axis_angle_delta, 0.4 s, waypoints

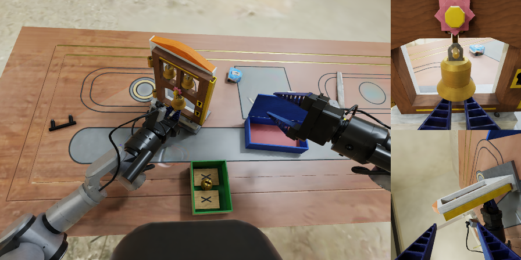R 430 -268 272, 69 66 -29, -41 3 -91, 58. L 536 -21 82, 82 -55 -12, -56 -83 1, 18. Camera 141 -7 723, 43 -10 -90, -5 -99 9

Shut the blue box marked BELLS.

right position: 0.9 -1.6 -0.6; rotation: -0.92 0.09 0.38 8.5; gripper: 5.8
left position: -2.8 2.1 0.3; rotation: 0.13 0.68 0.72 0.4; gripper: 1.9
